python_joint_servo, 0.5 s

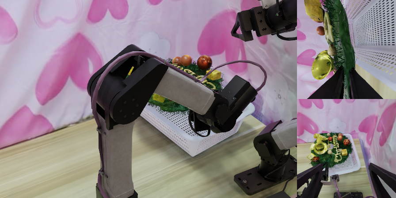R joints 23 45 89 -84 18 15, 154 -219 390, 80 0 -60, 0 -100 0, 90. L joints -81 92 54 -15 -62 41, 200 -96 174, 92 -14 -38, -37 8 -93, 7. Camera -502 380 752, 75 -36 -56, -44 -90 0
right.servo_j([0.401, 0.777, 1.558, -1.464, 0.313, 0.254])
right.gripper.move(0.090)
left.servo_j([-1.418, 1.614, 0.949, -0.269, -1.084, 0.715])
left.gripper.move(0.007)

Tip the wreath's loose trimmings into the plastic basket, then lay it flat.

left.servo_j([-1.422, 1.483, 0.814, -1.121, -1.228, -0.236])
left.gripper.move(0.000)
